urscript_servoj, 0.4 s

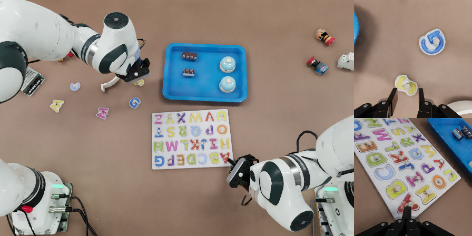R joints 74 10 13 -158 -110 141 130, 103 -141 40, 59 35 -73, 77 -53 36, 0. L joints -37 22 1 -131 2 154 119, 443 225 43, 1 1 -100, -41 91 1, 36. Camera -110 23 1043, 35 3 -93, 1 -100 -3
servoj([1.2926, 0.1735, 0.2235, -2.7591, -1.9202, 2.4534, 2.2628]) # right
rq_move(254) # right
servoj([-0.6468, 0.3827, 0.0260, -2.2777, 0.0366, 2.6910, 2.0699]) # left
rq_move(152) # left

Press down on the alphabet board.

servoj([1.2926, 0.1735, 0.2238, -2.7591, -1.9179, 2.4548, 2.2628]) # right
rq_move(255) # right
servoj([-0.6111, 0.4074, -0.0082, -2.2610, 0.0288, 2.6913, 2.1986]) # left
